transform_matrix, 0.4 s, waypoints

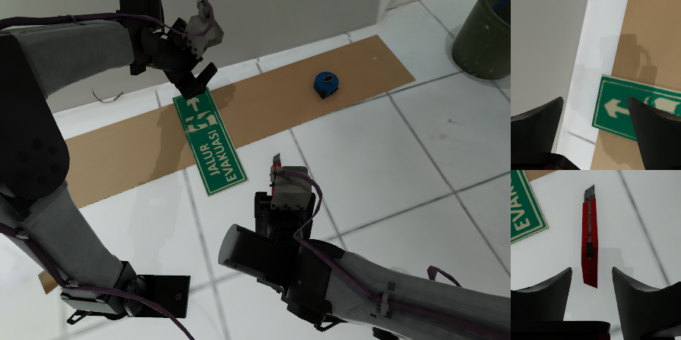R 176 -55 45, 81 -1 -58, -1 -100 1, 54. L 502 159 74, 53 -40 -75, -78 -56 -26, 86. Camera 61 -9 553, 36 2 -93, 2 -100 -1
right matrix: 0.581 -0.005 0.814 0.176 0.006 -1.000 -0.011 -0.055 0.814 0.011 -0.581 0.045; gripper: 0.054
left matrix: 0.314 -0.785 0.534 0.502 -0.728 -0.560 -0.396 0.159 0.610 -0.265 -0.747 0.074; gripper: 0.086

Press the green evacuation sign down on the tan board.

right matrix: 0.578 -0.005 0.816 0.176 0.000 -1.000 -0.007 -0.053 0.816 0.004 -0.578 0.096; gripper: 0.087
left matrix: 0.314 -0.784 0.536 0.502 -0.727 -0.561 -0.395 0.160 0.610 -0.266 -0.746 0.074; gripper: 0.087
